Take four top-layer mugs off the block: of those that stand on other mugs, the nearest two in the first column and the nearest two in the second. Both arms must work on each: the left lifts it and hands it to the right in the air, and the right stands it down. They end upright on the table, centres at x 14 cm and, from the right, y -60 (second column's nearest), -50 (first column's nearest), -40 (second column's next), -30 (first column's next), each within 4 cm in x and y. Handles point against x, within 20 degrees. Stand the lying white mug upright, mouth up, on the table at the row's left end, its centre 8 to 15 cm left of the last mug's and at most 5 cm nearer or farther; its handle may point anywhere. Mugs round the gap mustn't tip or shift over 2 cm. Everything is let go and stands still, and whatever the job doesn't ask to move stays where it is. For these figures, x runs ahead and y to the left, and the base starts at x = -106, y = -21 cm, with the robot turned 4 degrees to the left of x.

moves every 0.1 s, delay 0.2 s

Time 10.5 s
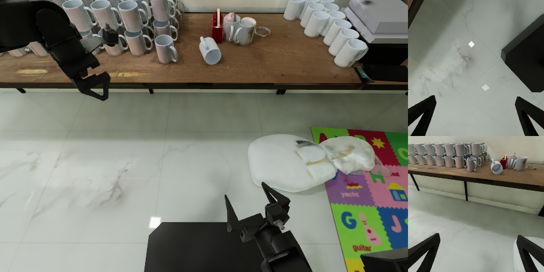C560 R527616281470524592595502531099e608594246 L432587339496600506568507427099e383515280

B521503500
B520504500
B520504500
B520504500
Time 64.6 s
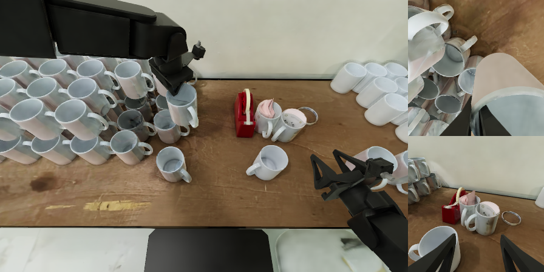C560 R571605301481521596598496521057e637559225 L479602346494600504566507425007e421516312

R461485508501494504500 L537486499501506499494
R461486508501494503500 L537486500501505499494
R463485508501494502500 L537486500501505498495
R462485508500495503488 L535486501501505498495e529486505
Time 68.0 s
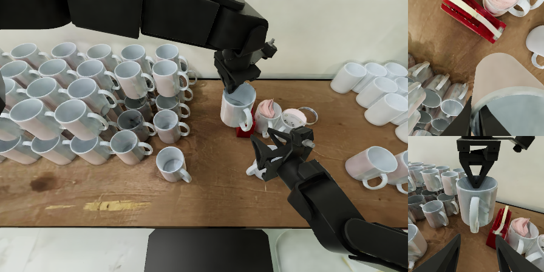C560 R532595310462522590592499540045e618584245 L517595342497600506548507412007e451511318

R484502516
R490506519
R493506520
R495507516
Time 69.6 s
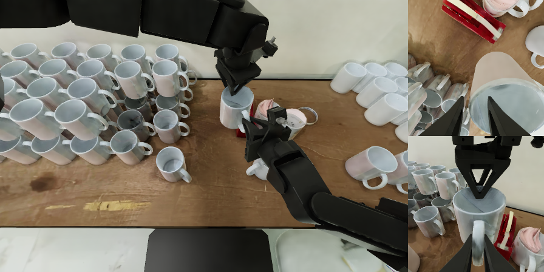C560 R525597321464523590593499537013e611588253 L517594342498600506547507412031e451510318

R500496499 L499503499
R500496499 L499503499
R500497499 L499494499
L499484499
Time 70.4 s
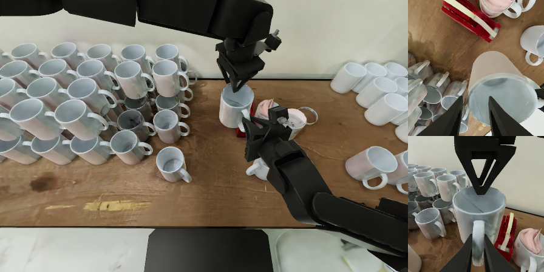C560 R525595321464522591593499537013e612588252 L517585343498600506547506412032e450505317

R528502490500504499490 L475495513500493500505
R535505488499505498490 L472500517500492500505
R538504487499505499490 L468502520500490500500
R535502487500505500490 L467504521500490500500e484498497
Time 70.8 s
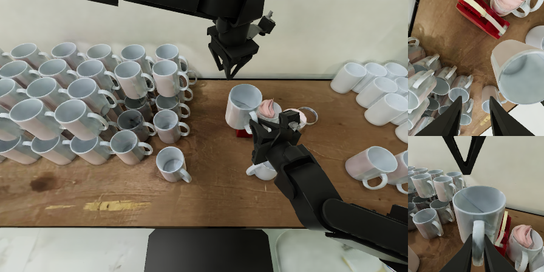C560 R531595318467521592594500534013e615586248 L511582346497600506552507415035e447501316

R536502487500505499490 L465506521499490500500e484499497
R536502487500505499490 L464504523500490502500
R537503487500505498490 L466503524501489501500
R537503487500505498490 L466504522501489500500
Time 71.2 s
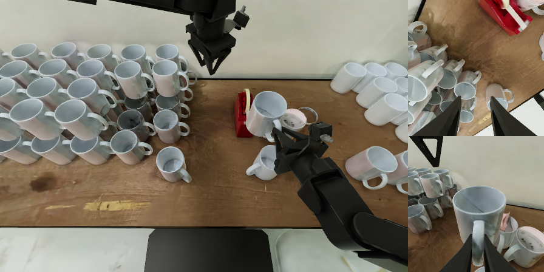C560 R547597312474521594597501526013e625578238 L498584354497600505563506422036e439501315

R536502487500505498490 L465506521500490500500
R537502488500505498490 L464507521499490500500
R536502488500505499490 L465509520499489501500
R537502488500505498490 L465511519499489501500
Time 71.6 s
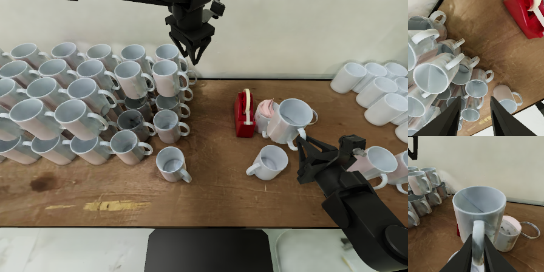C560 R560598307481521596598501519013e632569230 L487583363496600506572507431036e434502314

R536502487500505498490 L465511518499489500500
R537502487500504498490 L463510519499489500500
R535503488500504498490e514467494 L463512519499489501500
R537505489499505497490 L464514519499489501500
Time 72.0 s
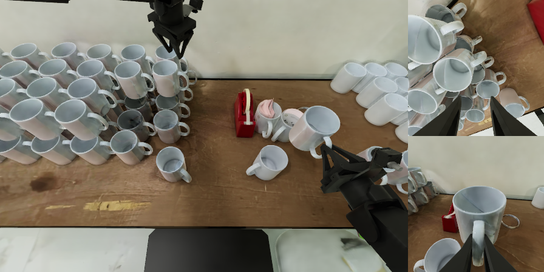C560 R574598302488520597599503511013e638558224 L475586370496600506580507440036e431505314

R533513492499505497490 L467516516499490500500e493518501
R532520494499505496490 L467517515499491500500e493519501
R529529497499505496490 L474515513499493500500
R528534498499505496490 L479510512500493501500
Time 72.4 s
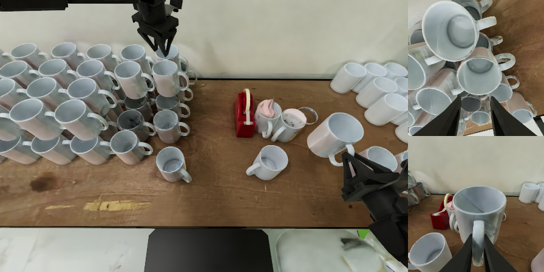C560 R585601298494520598600503505013e641550222 L464591376495600504586506449036e429508314

R527536499499506497490 L489506507500496500500
R524536498499506498490 L495505502
R518527498499504498490 L499504499
R518522499499504497490 L499504499
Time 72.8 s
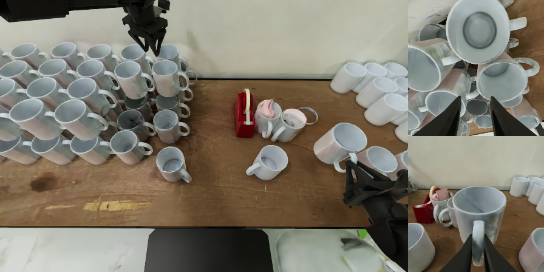C560 R592610297499520598600501501013e640552220 L459592380494600504589507455036e428511314

R516518500499504497490 L499504499
R514519500499504498490 L499504499
R512516500 L499503499
R511512500
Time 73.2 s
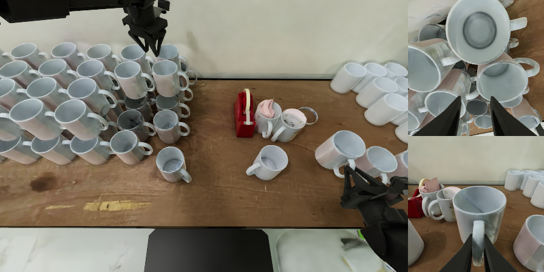C560 R596619296504521598600500496013e639556218 L459593380495600503589506455036e428512314

R511510501
R511510501500502498490
R511510501500503498490
R510510502
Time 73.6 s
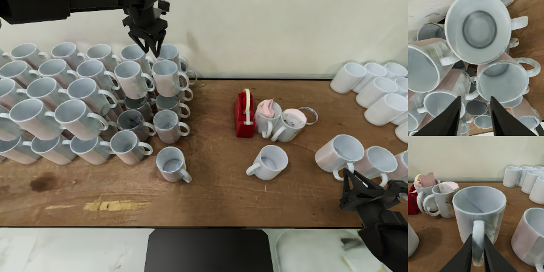C560 R598622296505522598600500495013e638557217 L459593379495600503589506455036e428512314

R509508503
R509505504
R507502504
R506501504
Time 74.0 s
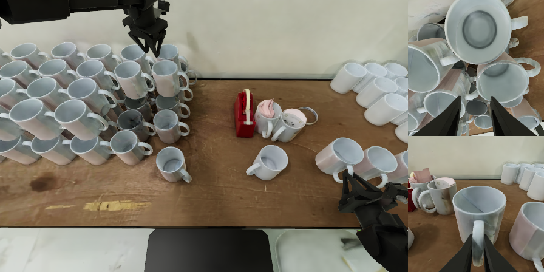C560 R600625295506522597600499494013e637559217 L459593379495600503589506455036e428512314

R506501504
R506501504
R504501503
R503501502
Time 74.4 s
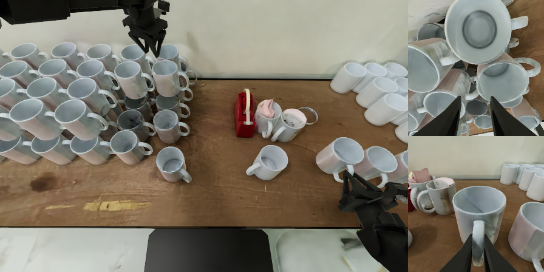C560 R600625296506522597600499494013e637559217 L459593379495600503589506455036e428512314

R501500501
hold
hold
R501504500500500501490 L499506499
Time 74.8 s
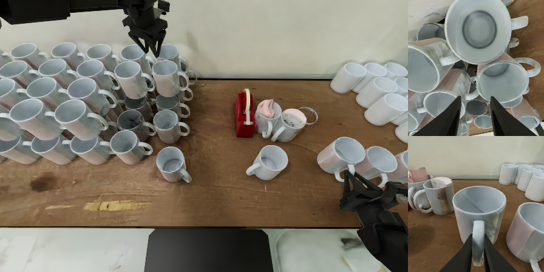C560 R601625296507522597600498493013e637559217 L459593379495600503589506455036e428512314

R503508499500500502490 L499511498
R507513498500500502490 L499517498
R509516497 L499519498
R509516497500500500490 L498518499
R506514497 L500516499
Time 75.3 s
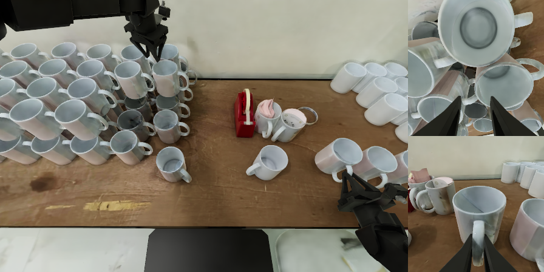C560 R602628296505521598600502494013e637560217 L458598379495600503589505455036e428515315

R504512498 L501516500
R502509498 L502516500
R500506498 L501516499
R499504497 L501515499
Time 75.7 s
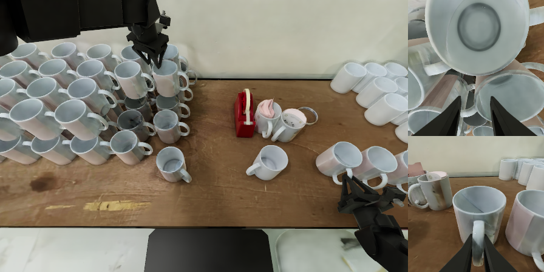C560 R604632296506520598600503494013e636562216 L458604379496600503589505455036e429519315

R498504497499499500540 L500512500500500501488
R498503497499499500540 L500510500500500502488e501510500
R500504497498500500537 L500505500500501501470e499507500
R500504497499500500517 L505503499500500498477
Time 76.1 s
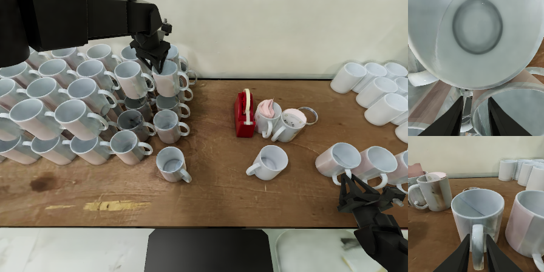C560 R604631296505519598600503494041e636562216 L457609379493600503589508455023e431522315

R499503497499500500505 L500499500500499500492
R499503497 L501499500500500500493
R498502497 L501499500500500500493
R499503497 L501499500500500500493
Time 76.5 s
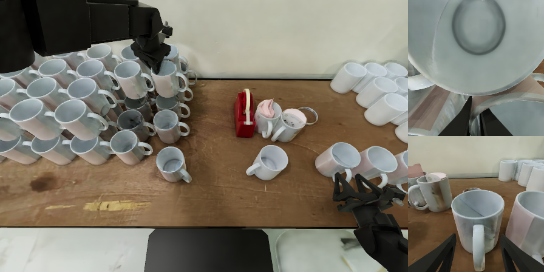C560 R604632296505519598600503494057e636562216 L458610379494600503589507454008e430524315

R499494494
R499485491
R497474487
R499467487
R494465493501497500500 L502496499
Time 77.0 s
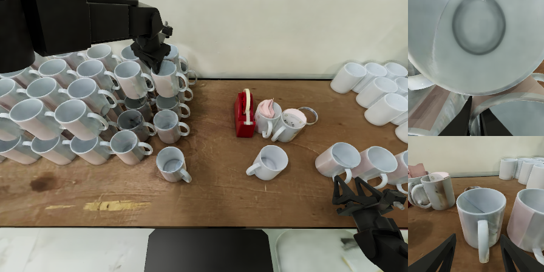C560 R602630293506521598600504493057e636560216 L458610379494600503589507455008e430524315

R486469496501497501500 L502492497
R478475502501496501500 L505487495500502500493
R471479506501494501500 L508482494501503500493
R468482510501493500500 L511480494502505500493
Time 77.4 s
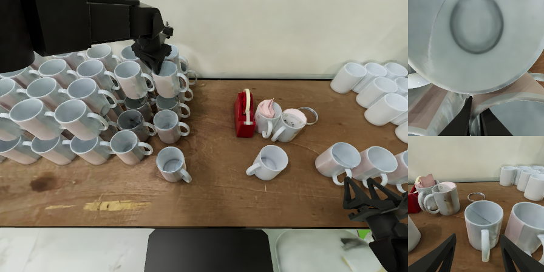C560 R599618290504521598600503496057e640553216 L460610377494600502589506454008e430523315

R465483512501493501500 L516481492501508500493
R464482513502494501500 L523485488501511500493
R464484512502494501500 L527488486502513500493
R462485511502494503500 L529489485502514500493
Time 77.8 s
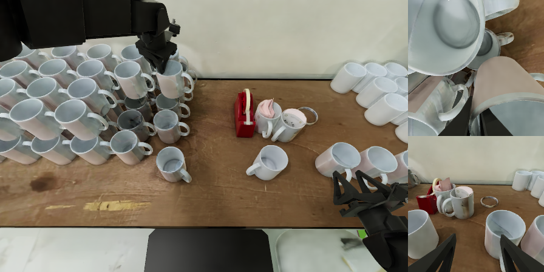C560 R587613293495522597600499505057e639555218 L466605372495600502585505447008e429519315

R464484511502494502500 L529488485501514500493
R464484511501493502500 L530488486502515501493
R464484512501493502500 L533488486502515500493
R465484512502494501500 L534488484501515500493
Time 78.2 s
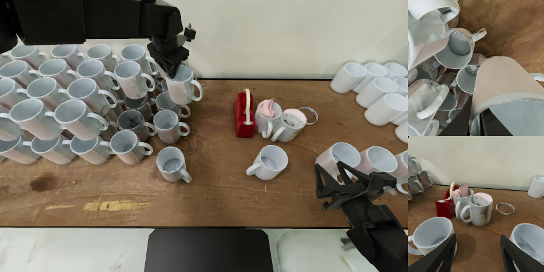C560 R573609297486522596599500514057e636561222 L476603365495600503574506433008e430517315

R464484511502494501500 L532488486502515500493
R464485510501494502500 L532488487503515500493
R465484511502494502500 L531488487502514500493
R465483512502494501500 L532489486502514500493
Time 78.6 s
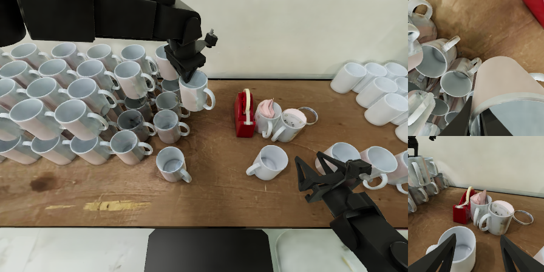C560 R560605301478523595597499523057e633568228 L488601358497600504560505420008e435515316

R465484511501494501500e487516525 L532489488502515501493
R466483511502494502488e487515525 L532488487502515500493
R465483511502493502488 L532488489503514500493e517496502
R467485510501494501494 L530489488502514500493
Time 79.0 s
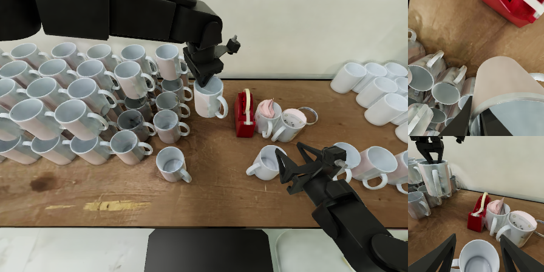C560 R548601305471523593595499530054e628575234 L499600353498600504546504411008e440513317

R471485509502495501500 L530489489501512499493
R481488506502496502500 L523491492502509499493
R487492504501497501500 L518491496502507499493
R491494503 L515490497502507500493
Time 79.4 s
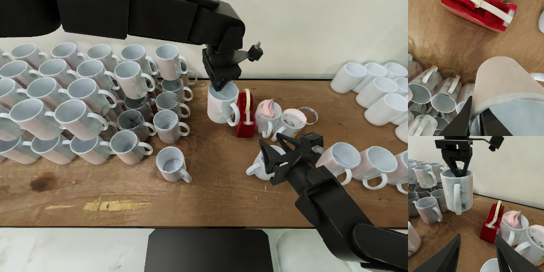C560 R537597308465522591593499537044e623580242 L509598347498600504530505405008e446513318

R491492504 L516490498503506500493
R492493503501498501500 L515490500503506499493
R495494503 L510490501502504499493
R498495502 L508491502502503499493
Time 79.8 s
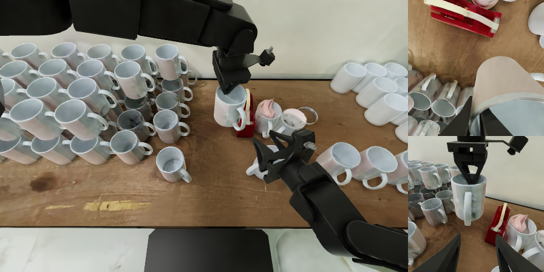C560 R533596309462523590592499539044e621582244 L515597344498600504521504402008e450513318

R498496501 L510491502503504499493
R498496501 L511491502503504500493
R499496501 L511490501502504499493
R499496501 L508491502502503499493
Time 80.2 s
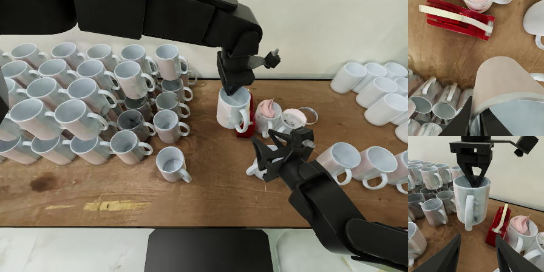C560 R533596310462523590592499539044e620582245 L517597343499600504518504402008e452512318

R499496501 L504491505
R499496501 L503492505
R499497500 L503492505
L503492505
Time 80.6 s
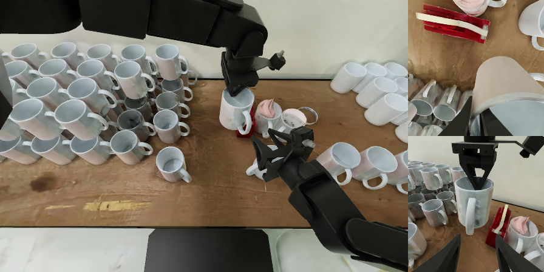C560 R532595310462522590592499540044e620582245 L519597341499600504515504401008e453512318

L503492505
L503494504
L502497502
hold
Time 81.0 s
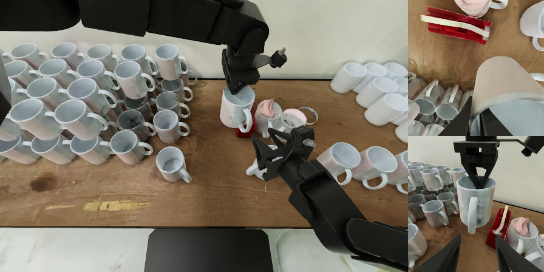C560 R532595310461522590592499540044e620582245 L520595342500600506515506401008e453511318

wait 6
R496501505500502500500
R492500509500503500500
R487500514500504501500
R489503517500505500500
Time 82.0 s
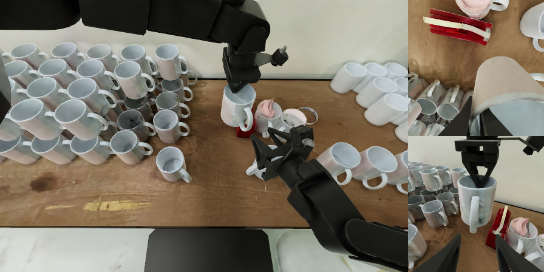C560 R531594310462522590592499539044e619583246 L520595343500600506515506401008e453511318

R490506519500503499500
R492506520
R497506520500502498500
R498505519
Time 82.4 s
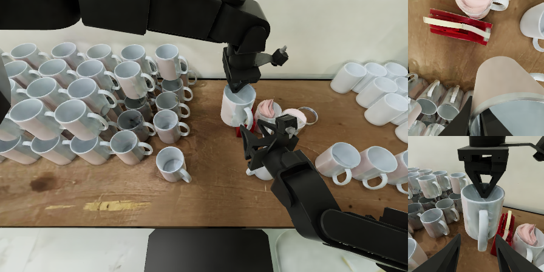C560 R525593317466520592594501535044e611589251 L520595343500600506515506401008e453511318

R499506515
R501505514
R503505510499502498460
R504503507500502499460
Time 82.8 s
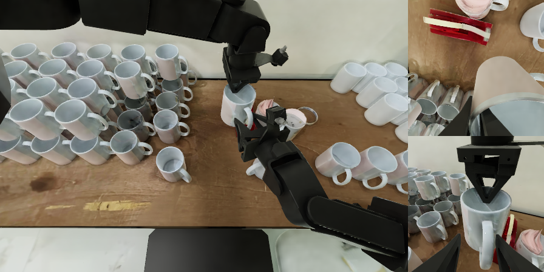C560 R523594321466521592594500535044e608589255 L520595343500600506515506401008e453511318

R503503505500501499470
R500502502500499499488 L502501499
R499502501500499499489 L501502497
R500502501500499499489 L501502498
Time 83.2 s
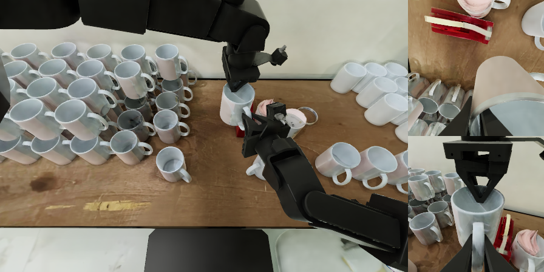C560 R525594323469521593595500532012e608589256 L519594343499600507514507401009e453511318

R499502501 L501502498500500500525
L501502498500500500525
L500501498499500500519
R503496502 L498502499
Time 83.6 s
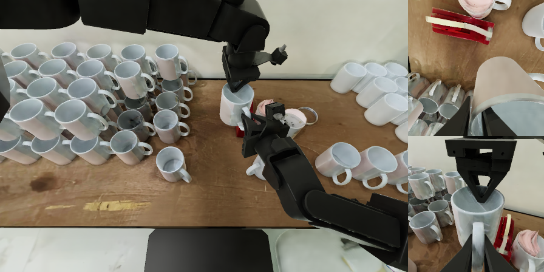C560 R523596322466523591594499535012e608589256 L520594343500600507515507401029e453511318

R503496502 L497502500
R502496502 L497502500
R502497502 L498502499
R502497502 L498494499
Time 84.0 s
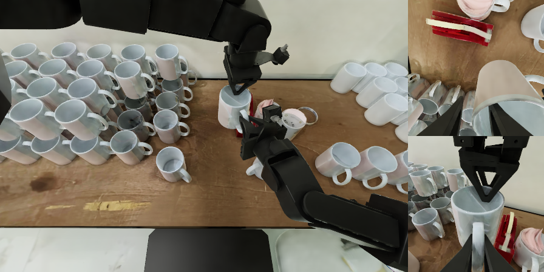C560 R524596322467523591594499535012e608589256 L520594343500600507515507401032e453510318

R501497501 L499486500
L499474501
L498468502
R508500496500502500490 L491471501e490473495
R516501492500504500490 L485477499e487474494
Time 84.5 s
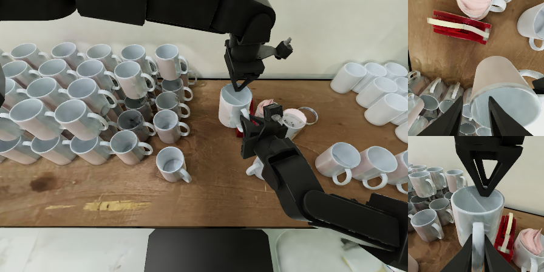C560 R524596323467523592594499534012e609589255 L520587343499600506515506401032e452506317

R523503486500505500490 L474484498
R530508482499506500490 L468491495
R532510480498506499490 L465495492
R531508481498506500490 L465494492
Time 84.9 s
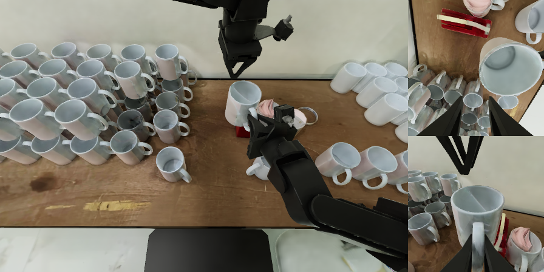C560 R530594321472520594596500529012e611588252 L514579342500600507515506401032e447499315

R531507481498506500490 L467494493
R532507481498507499490 L469495494
R531507480498506499490 L475496495
R530508480498506500490 L480496496
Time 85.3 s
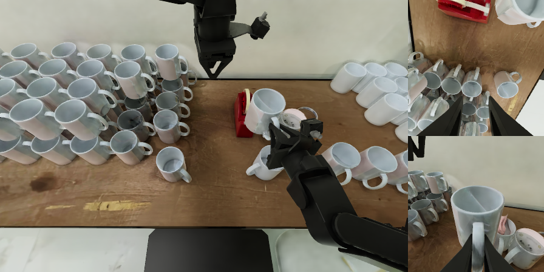C560 R544595314483520596598500518012e619584242 L501576339501600505516505401032e434496313

R532507481498506500490 L488498498
R532508481498506499490 L494500500
R533507480498507499490 L497501501
R532507481498507499490 L497501500
